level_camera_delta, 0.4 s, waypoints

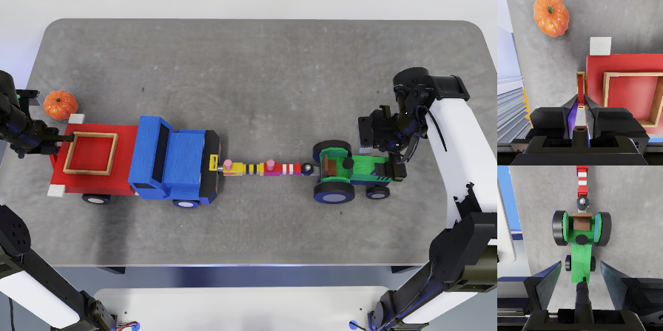R 277 694 327, -14 99 0, 4 0 100, 71. L -443 717 355, 0 99 13, 100 0 -3, 10. Camera 835, 1 91 41, 100 -1 0

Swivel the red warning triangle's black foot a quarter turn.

R500500500500500500501 L501506500500500500490
